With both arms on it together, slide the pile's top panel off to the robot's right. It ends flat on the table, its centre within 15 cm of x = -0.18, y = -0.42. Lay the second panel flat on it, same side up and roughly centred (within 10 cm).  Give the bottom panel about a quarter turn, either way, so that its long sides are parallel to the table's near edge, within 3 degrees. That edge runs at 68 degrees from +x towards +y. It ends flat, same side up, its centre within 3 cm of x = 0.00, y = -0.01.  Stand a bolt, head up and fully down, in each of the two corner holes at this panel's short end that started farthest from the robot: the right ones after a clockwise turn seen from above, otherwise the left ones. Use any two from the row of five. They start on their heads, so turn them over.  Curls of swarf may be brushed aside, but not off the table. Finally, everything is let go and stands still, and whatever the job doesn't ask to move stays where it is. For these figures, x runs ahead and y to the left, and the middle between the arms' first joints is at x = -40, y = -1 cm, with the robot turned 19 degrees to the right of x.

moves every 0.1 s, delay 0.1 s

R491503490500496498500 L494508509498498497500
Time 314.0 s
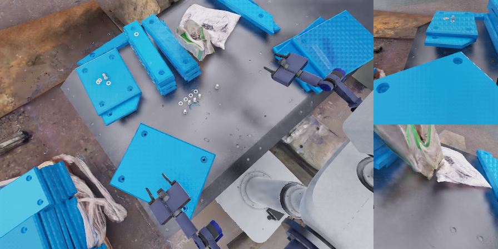C576 R610722393437537568562472573082e728704295 L464713239437534570575502566083e569698127

R485506483500492494500 L490516517495496494500
R475510472499487491500 L483523528492493490500
R467512465500483490500 L478530535491491487500
R463513460500481489500 L475532540490491486500
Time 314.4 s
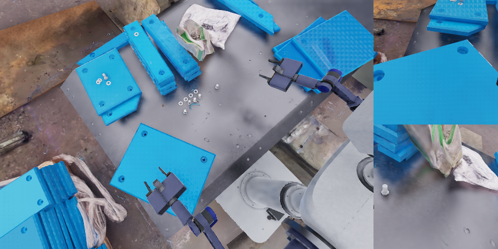C576 R601726382431544557548468582082e728704301 L459722248437548561569499572083e563706141

R461513457499480488500 L474532542490491486500
R460513457499480488500 L473531543490490486495
R460513458500481488500 L474532542489490486495
R460514458499481488500 L475533542489491486500
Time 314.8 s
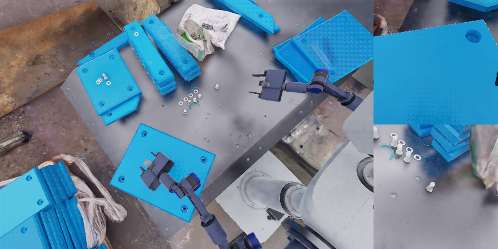C576 R583732361426558534514465592082e720707316 L448739266443571543558497582080e546715174

R459514457499480489500 L473532543489491486500
R460513459499481489500 L474529541490491487500
R460513459499481488500 L475527537491491487500
R460514459499481488500 L480521530493494490500
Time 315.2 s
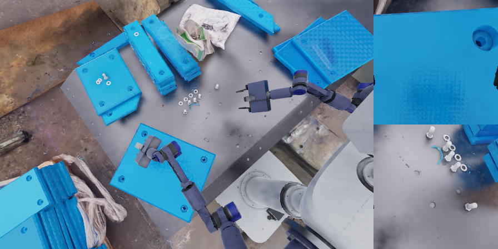C576 R566739341431572510479467592082e699711326 L437754283456587522544499590079e527710202

R459513459499481489500 L485513521495496494500
R459513459499481489495 L492505510497498497500
R459514458499481488495 L497500502
R459513458499480488500 L499500498
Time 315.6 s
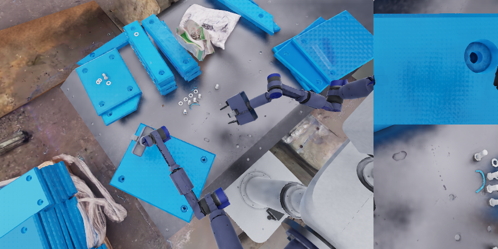C576 R548745320445583489447476581079e672711329 L433760291464592515540501592079e516703214

R459513459499481489500 L499500497
R459514458499482489500 L500500498
R460513458499481489500 L500500498
R461512461499482489500
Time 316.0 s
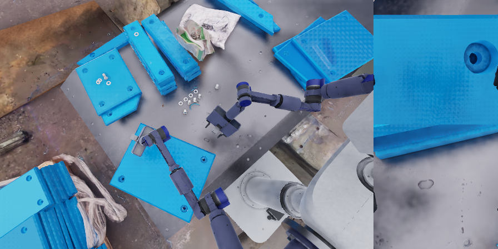C576 R531752300466590473421489561078e641703326 L432760291464592515540501592079e516703215

R464510464499484490500
R472508472499487492500
R480507479499491494500
R489502492500496497500
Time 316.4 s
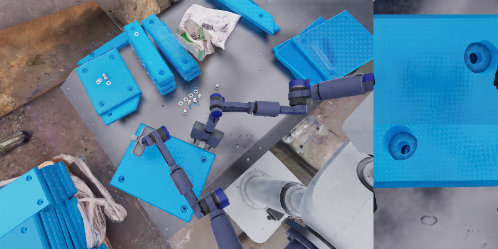C576 R518756283486593465408502540078e616687318 L433760291464592515540501592079e516703215

R497500501
R500502505
R501502505
R501502504
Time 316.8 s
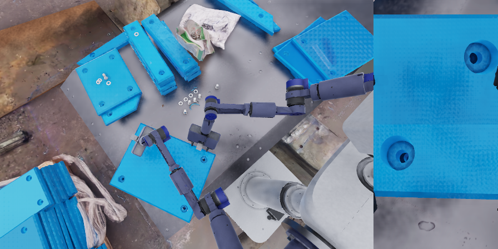C576 R516756281489593465407503538078e611682316 L433760291464592515540501592079e516703215

R501503505
R501502503
hold
hold
hold
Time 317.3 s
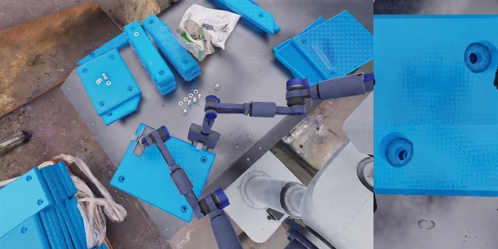C576 R516756282489593465408503538078e612683316 L433760291464592515540501592079e515703215

R506511505501501499473 L488502499
R512522510503501499473 L476506499
R515529511504500498460 L462509498500499501500
R515532510504500498470 L452510498
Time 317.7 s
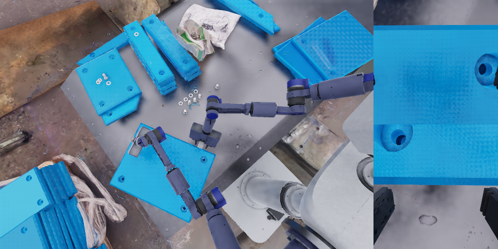C576 R519762285489594468408503539048e613685317 L426762290464592514540502592079e511701215

R509527505502500499479 L453511497
R505523500501500499490 L457512497501500501500
R502521497501500500495 L472515498
R499520496 L486519498
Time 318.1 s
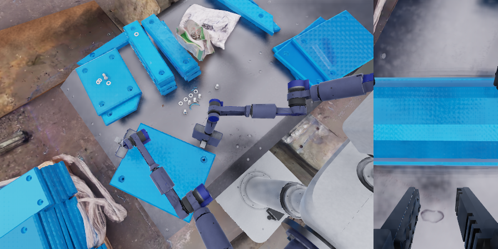C576 R523774288491595472408503539022e615686316 L407768288462591515539502592079e498696217

R499511497 L495521499
R500502499 L500521499
L502520499
L502520498
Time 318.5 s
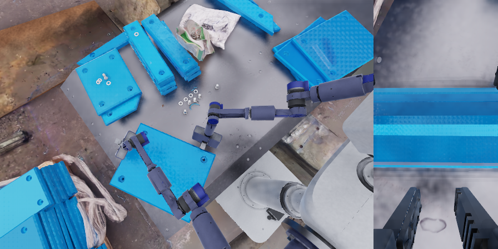C576 R523778287491596472408503539021e614685315 L406777288463592515539501592079e495694217

R499500498 L504512497499500499500
R499500496 L505503497499500498500
R498499496 L505500498499500498500
R498500496 L506500498499500497500
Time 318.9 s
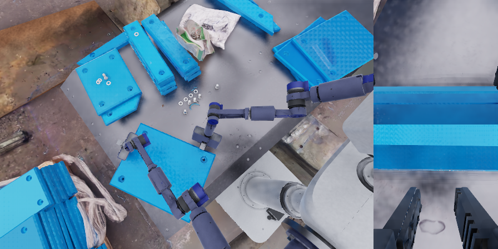C576 R523778286491596472408503539021e613685314 L407781287464592514539502592079e494693217

R498500496 L506499498
R498499496 L506500497499500498500
R498499497 L506501497499500497500
R498499496 L507500498499500497500
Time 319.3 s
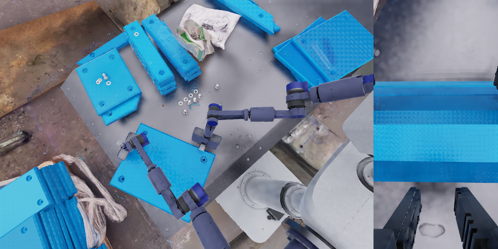C576 R522778285491596472408503539021e612684313 L408779287466593513540501592079e495694217

R500499496500501500500 L508500498
R502499496 L508501499499500498500
R505500493499502500500 L510502500498501496500
R507500492 L511502501498502496500
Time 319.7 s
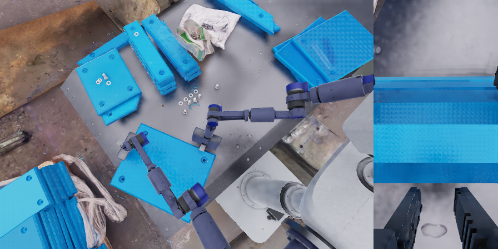C576 R523778284491596473409503541020e613685313 L409778286468594513540502592079e495694217

R508499491500502500500 L513501501499503496500
R510499490500503500500 L515502501499503496500
R511500489499503500500e513511502 L515502501498503496500
R511500489499503499500e511509502 L516502501498503495500
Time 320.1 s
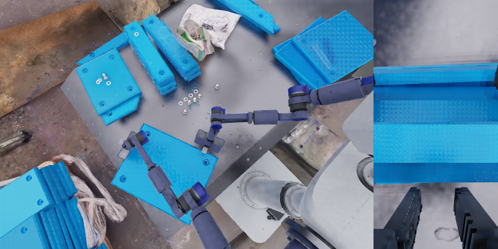C576 R526778281490596473410503544020e618690312 L413778287472595512543501590078e495693218

R510498489502503498500 L516501501498503495500
R510499488504503498500 L516501501498503496500
R510499489505503498500 L516502501498503496500
R509498488505503497500 L517502500498503495500
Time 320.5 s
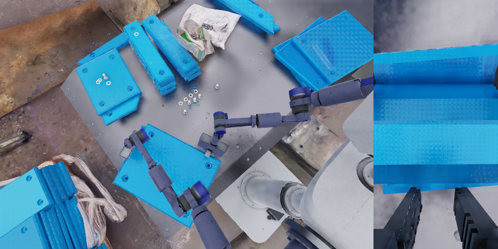C576 R531777276491597477413503548020e621693311 L418778287478597510547502588078e496693219

R509498488505502497500 L516501500498504495500
R509498488504502497500 L516502500498504496500
R509498488504503497500 L515501500498503496500
R509498487504503498500 L516502500498503496500
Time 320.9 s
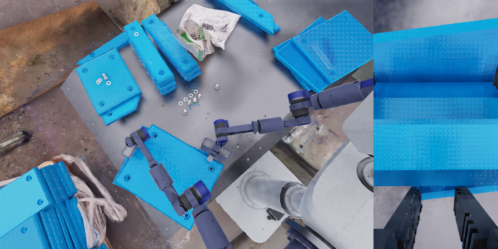C576 R535777272495599485415504552020e622693307 L424777288483598509551501586078e497693220

R509498487503502498500 L516502500498504496500
R508498487502503498500 L516501500498504496500
R508499487502503498500 L516501499497504496500
R509499488502503499500 L517501499497504496500
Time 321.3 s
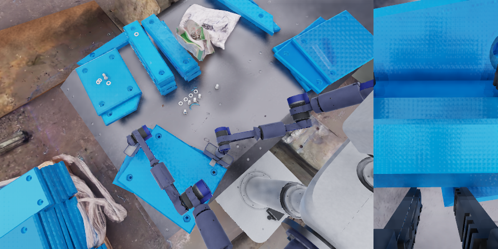C576 R539776267498600490417504556020e622693303 L429777288488599507555501584078e498693221

R508498487502503499500 L516501499498503496500
R508498487502503499500 L516502498498503496500
R508498487501503499500 L515501498498504497500
R508499487501503499500 L515501498498504497500
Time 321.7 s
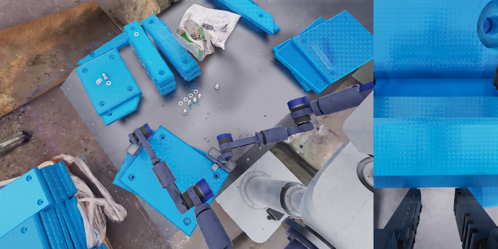C576 R543776262500600494420503560020e623694300 L434777288492600504558501581078e499693222

R507499487501503499500 L515502498498503496500
R507499487501503499500 L515502498498503496500
R508498486501503499500 L515501498498504497500
R508498486501503499500 L516501498498504498500
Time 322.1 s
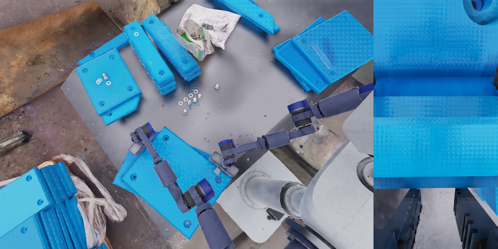C576 R547775257501600496423504563020e625695297 L439777288496600502562501579078e501693222

R507499487500503499500 L516501497499503498500
R507499487500503500500 L515501497499503499500
R507499486500503500500 L515502497499504499500
R507498486500503500500 L515501497500504499500
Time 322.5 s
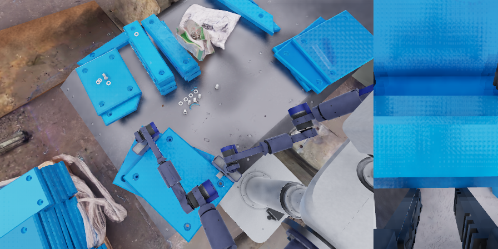C576 R550775251502600497426504567020e626695293 L444777287497600501566501575078e504696221

R506498486500503500500 L515501496500503499500
R506499486500503500500e500499496 L515502496499503499500
R503499492 L503498504
R501499497 L491495511
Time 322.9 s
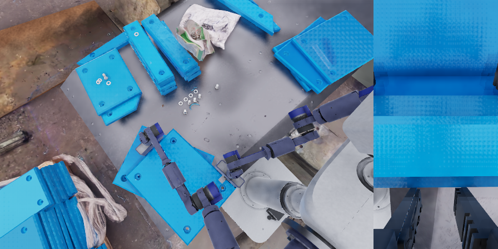C576 R553775246502600497429504570020e627696291 L449777287498600501569501572078e508698220

L492477509
L497462504
L495461493502508500500
L494464481504515500500
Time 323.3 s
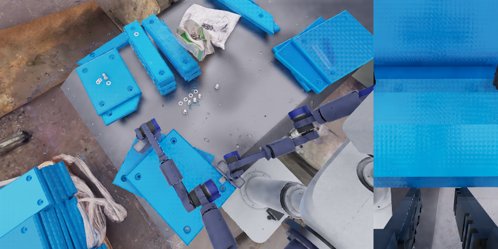C576 R553775246502600497429504570020e627696291 L448767288500600500571500570078e505696221

L491480468506521499500
L489496458507527499500
L488501452507529499500
L488501449508531499500
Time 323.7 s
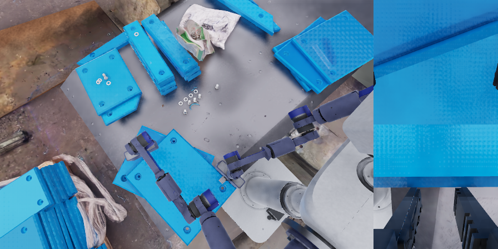C576 R553775246502600497429504570020e627696291 L444759274502600509592494538078e505702209

L487501449508531499500
L487501449508531499500
L488500449508532499500
L487500449508531499500
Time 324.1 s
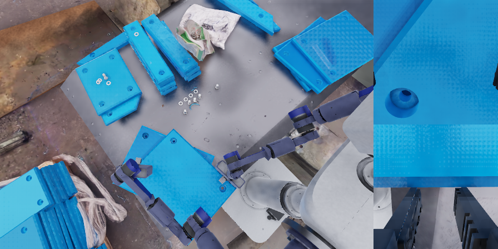C576 R553775246502600497429504570020e627696291 L439759253511598519599491488078e499707189

L488500453507529500500
L489499456506526500500
L490499463505522499500
L492500470504518499500
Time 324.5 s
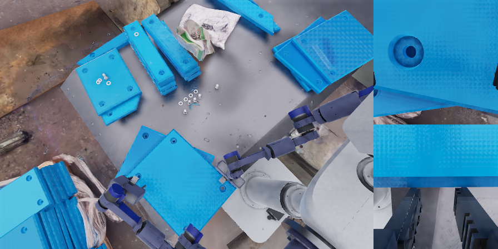C576 R553775246502600497429504570020e627696291 L434758234520595523584495446078e492706173

Re496498504 L494500478503513499500
Re496498504 L495500484503509500500
L497499491502505500500
L499500497
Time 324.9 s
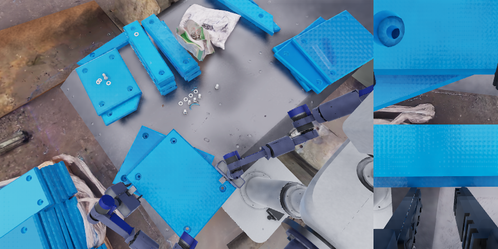C576 R553775246502600497429504570020e627695292 L432759225525594523572498431078e489704166

hold
hold
hold
L508502488497500503500
L515504477494500505500
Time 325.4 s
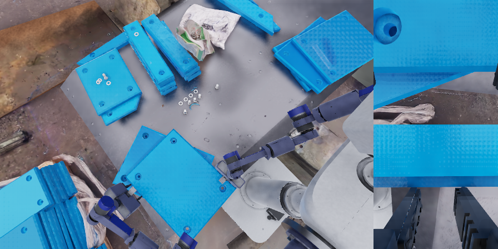C576 R553775246502600497429504570020e627695292 L433759224525594522572498430078e490704164

L525507462491500507500
L531509452489500510500
L533512448489500510500
L533511449489500510500
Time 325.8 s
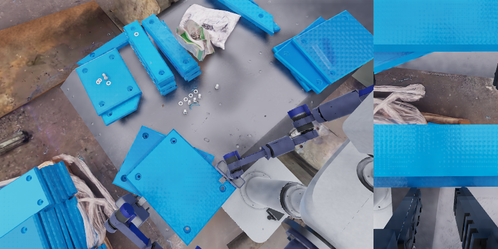C576 R553775246502600497429504570020e627695292 L443761207513599509573497431078e502708151

L527517462491500507500
L519521475494500504500
L511523488497500502500
L506524497
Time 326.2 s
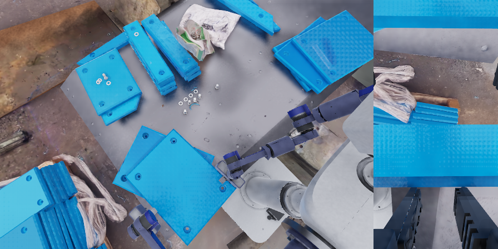C576 R553775246502600497429504570020e627695292 L453769193503600498573497432078e515708138

L505524499
L504522501
R500501501 L505513504
L506503506
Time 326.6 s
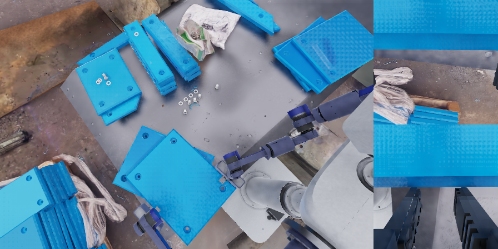C576 R553775246502600497429504570020e627695292 L454778193502600498573497432078e518708137

R501501501 L506500506
R501502501 L505500505
R501502501 L504500505
R501501502 L505499506
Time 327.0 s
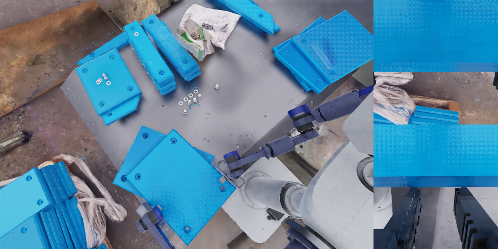C576 R553775246502600496429504570020e627696293 L456778195501600497572497431078e519709138

R503501503 L506499506
R505501503 L507500506
R507501504 L509500509
R509501506 L510500511
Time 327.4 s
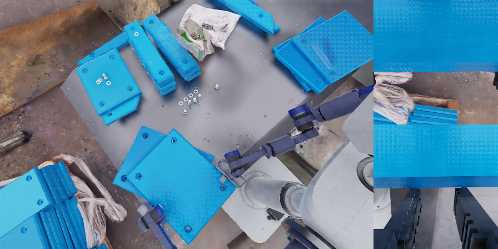C576 R554775247501600497429503570020e628697294 L457778195501600495573496432078e520709139

R512501507500501499500 L512500514501501499500
R514501509 L515500516
R517501511500502500500 L518500519501502499500
R520501512 L520500521
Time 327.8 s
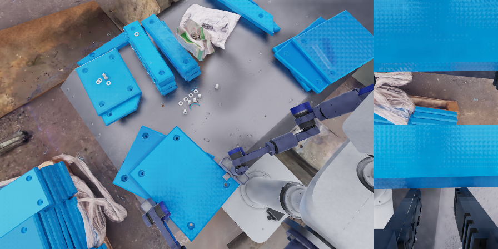C576 R560775251502600497430504571020e633700297 L461778200501600495572496431078e521710141

R521501512500502500500 L521500523501502499500
R521501512500502499500 L522500524501503499500
R521501512500502499500 L522499524501503499500
R520500512500502500500 L521499523
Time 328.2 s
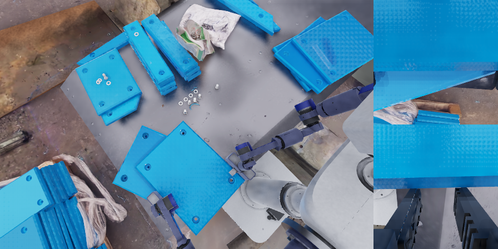C576 R569775256503600497432504573020e641705303 L469778208500600495571496429078e523711144

R520500513500502500500 L521499523501502499500
R500500500500500500500 L500500500500500500500
R500500500 L500500500500500500500
R506499504 L509500510
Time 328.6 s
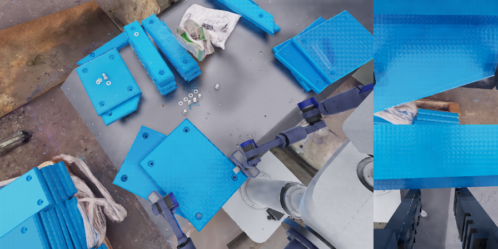C576 R573775258502600496433504574020e646707306 L469778209500600494571496429078e523712145

R503501502
hold
hold
hold
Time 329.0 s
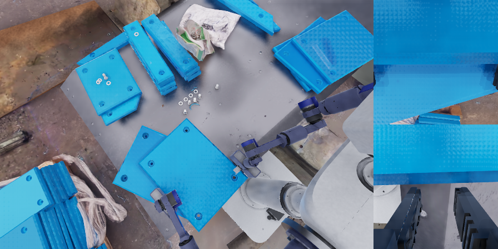C576 R573774258501600496433504574020e646708306 L471778211500600494570496429078e524712146

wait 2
R500500501 L499500499501500499500
R500501502501501500500 L498500497502500498500
R500502502 L498500497502501498500
L498500498
hold
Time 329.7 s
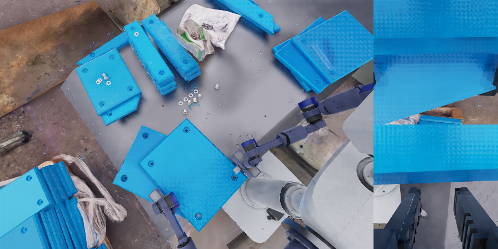C576 R573774258501600496433504575020e646708306 L470778210502600497569496428078e524712145

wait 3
L502500501
L503500503
L504499504
L504499504
L503499504
